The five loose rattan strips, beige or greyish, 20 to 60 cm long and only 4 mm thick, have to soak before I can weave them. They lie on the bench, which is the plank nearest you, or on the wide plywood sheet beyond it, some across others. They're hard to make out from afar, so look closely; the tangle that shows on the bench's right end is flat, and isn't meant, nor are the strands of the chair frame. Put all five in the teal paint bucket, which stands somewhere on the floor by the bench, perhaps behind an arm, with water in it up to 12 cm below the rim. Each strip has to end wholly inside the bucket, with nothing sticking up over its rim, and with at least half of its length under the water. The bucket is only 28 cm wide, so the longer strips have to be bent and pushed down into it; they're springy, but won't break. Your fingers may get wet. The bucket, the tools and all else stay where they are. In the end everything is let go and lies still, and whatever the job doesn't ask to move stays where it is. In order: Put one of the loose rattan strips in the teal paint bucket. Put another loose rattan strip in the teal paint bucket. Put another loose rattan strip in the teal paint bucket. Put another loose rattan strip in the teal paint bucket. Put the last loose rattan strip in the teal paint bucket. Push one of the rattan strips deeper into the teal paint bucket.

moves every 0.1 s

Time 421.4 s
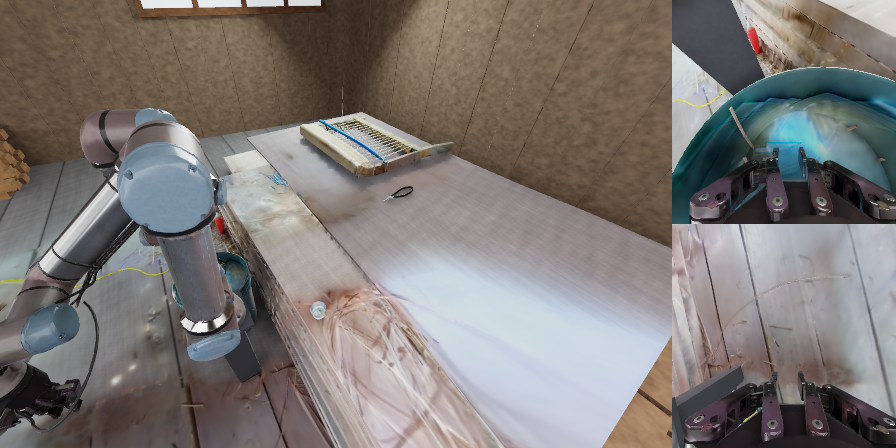C541 R345686297503600502405503468032 L362744436485591538599514504032

L484504503509467495500
L484504504508467495500
L484503504508467495500
L484503504508468496500
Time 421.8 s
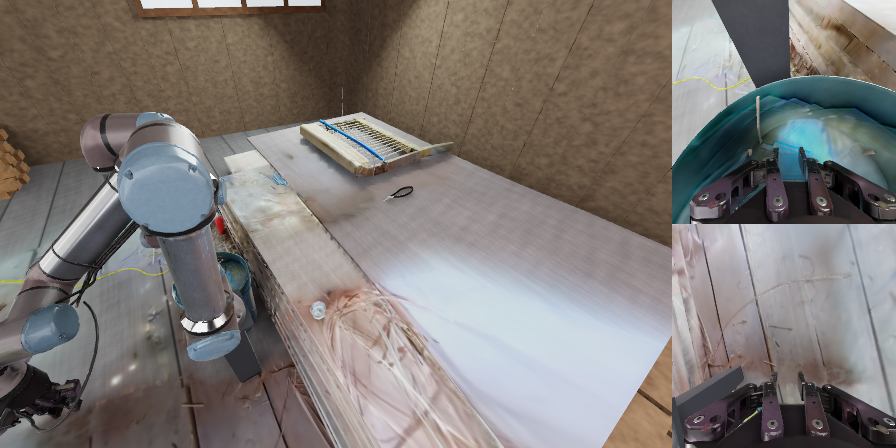C541 R345686297503600502405503468032 L358745436478589539594509532032

L488502502506475497500
L488502502506476497500
L489502502506478497500
L490502501505479497500
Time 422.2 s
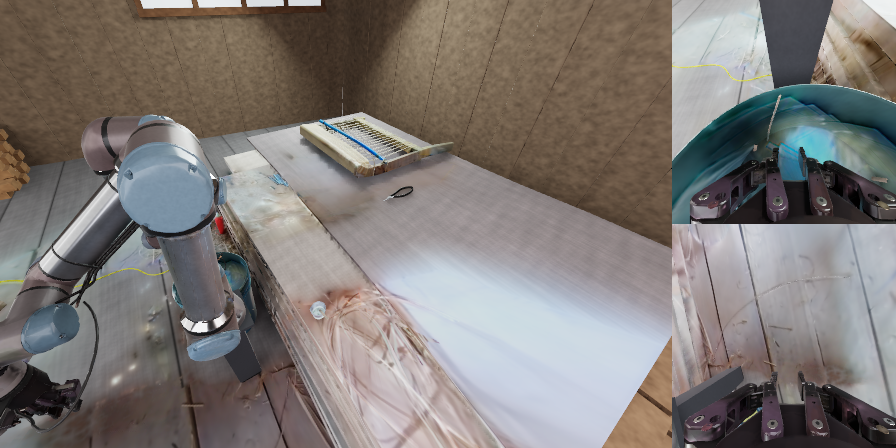C541 R345686297503600502405503468032 L355745437473588539586504551032

L490503502505479497500
L491502502505480497500
L491502502505481498500
L492502502504483498500
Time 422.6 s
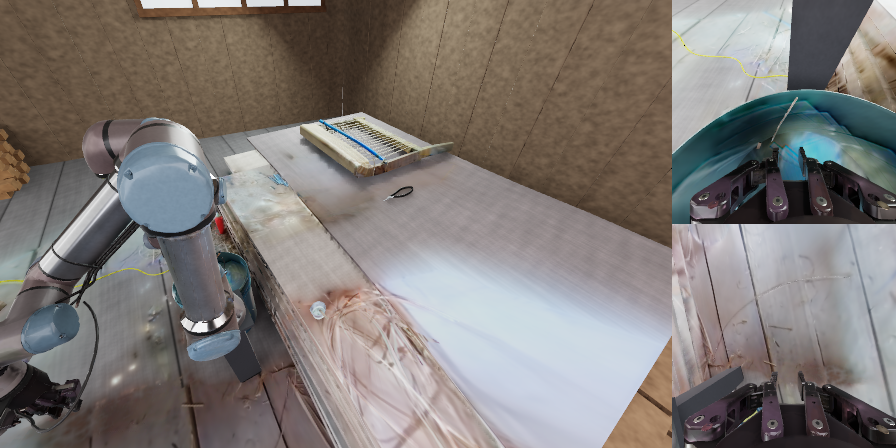C541 R345686297503600502405503468032 L353746437469587538577500564032

L493502502504485498500
L493502502504486498500
L494501502503487498500
L494501501503488499500
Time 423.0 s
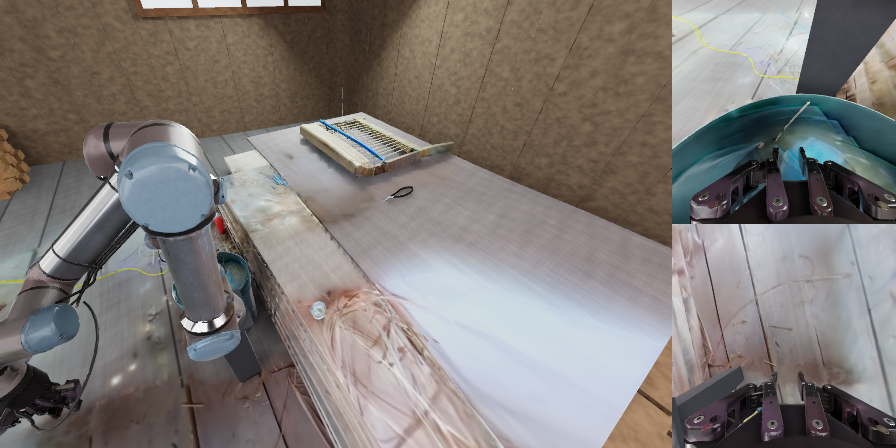C541 R345686297503600502405503468032 L351746438466587536568496573032

L495501501503489499500
L495501501502490499500
L496501501502492499500
L496501501502492499500
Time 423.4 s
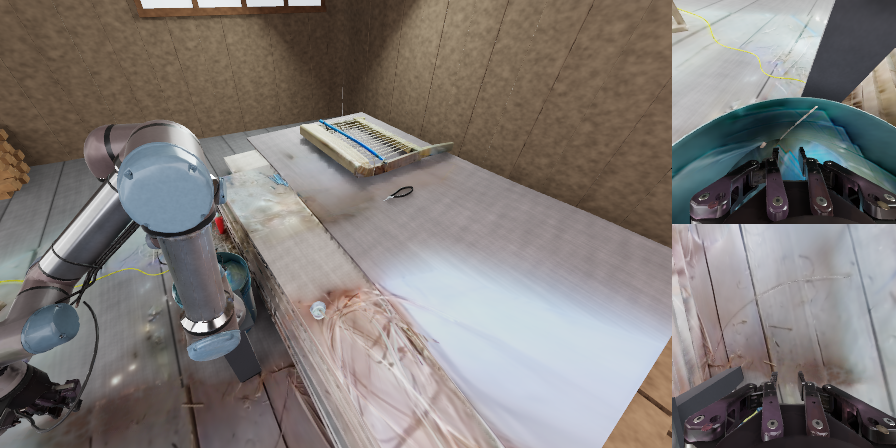C541 R345686297503600502405503468032 L350746438464586535562494578032

L496501501502492499500
L496501501502492499500
L496501501502492499500
L496501501502491499500
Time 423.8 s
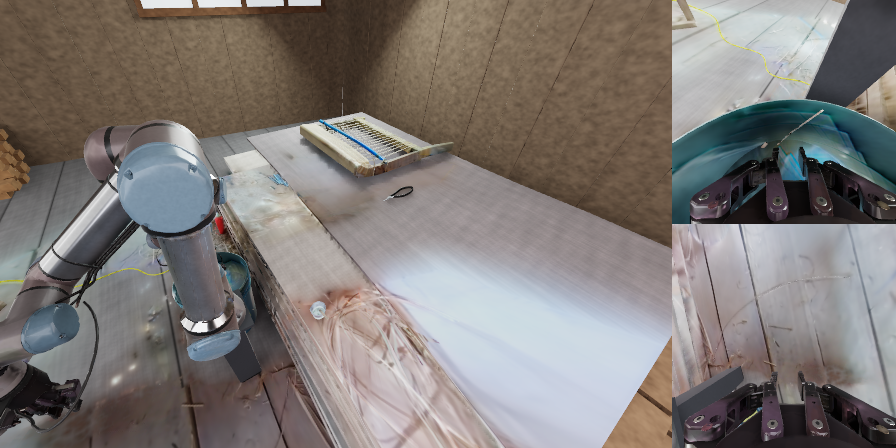C541 R345686297503600502405503468032 L349747438463586534557492582032

L496501501502491499500
L496501501502491499500
L496501501502492499500
L497501501502494500500
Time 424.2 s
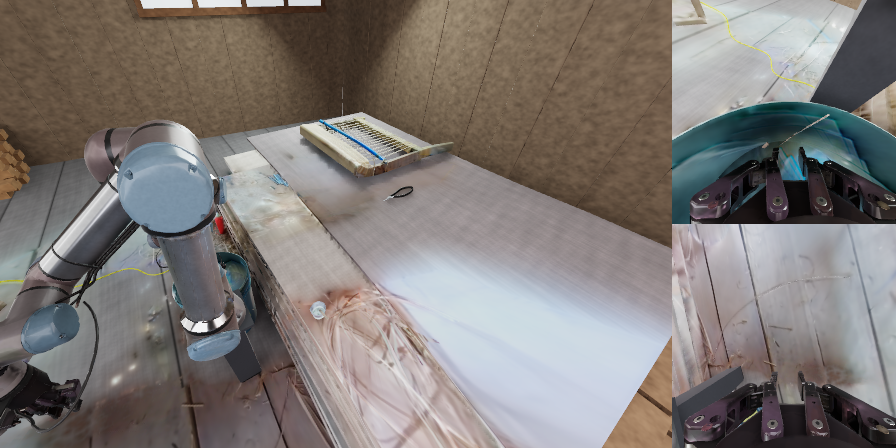C541 R345686297503600502405503468032 L348747438461586533551491585032

L498500501501496500500
hold
hold
hold
